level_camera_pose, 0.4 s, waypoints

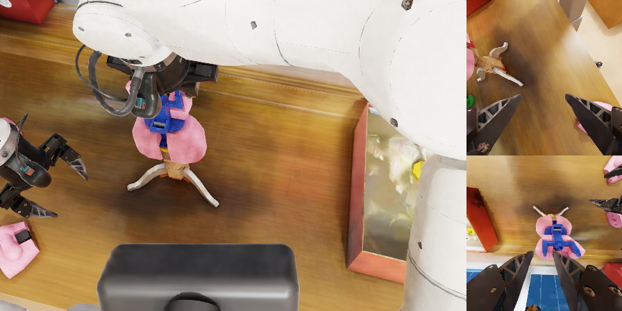R -89 524 411, 7 96 28, -98 2 19, 38. L -315 733 332, 35 93 -9, -58 14 -80, 82. Camera 854, -1 87 49, 100 1 0
R478631353507596528402502519038 L421683333535593491442514420082

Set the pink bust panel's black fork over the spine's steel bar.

R478631353507596528402501519038 L403692316499599511423507436082
